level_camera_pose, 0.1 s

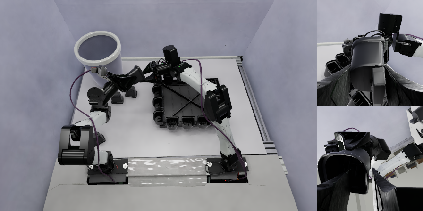R -94 683 544, -96 20 -18, 27 83 -49, 29. L -134 657 535, 63 -27 72, 53 -52 -67, 48. Camera 960, 0 87 49, 100 1 0
R477671386404520482527583451029 L466664384563473572553448433048

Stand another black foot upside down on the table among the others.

R482673390404524486528586456030 L457666379564476573553446435005
